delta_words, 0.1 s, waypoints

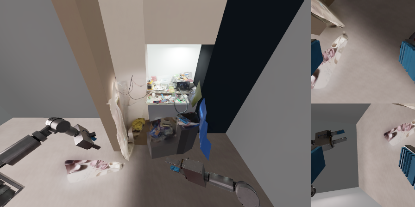R 80 586 267, -83 34 45, 36 93 -5, 74. L -409 646 433, 25 93 25, 65 3 -76, 74. Base. Camera 757, 0 58 81, 100 0 0

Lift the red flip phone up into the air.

R left 44 up 13 near 29 tipnear 3 ccw 2 tipleft 10 L left 3 up 15 away 5 tipnear 4 cw 7 tipleft 1 B500500499
